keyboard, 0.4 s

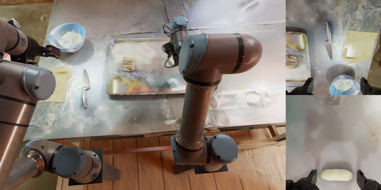R 184 909 738, 1 100 0, -41 0 91, 77. L -390 522 450, -6 89 45, -100 -3 -7, 87. Camera 927, -1 88 47, 100 1 0

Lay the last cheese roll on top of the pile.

R> f1 s1 x39
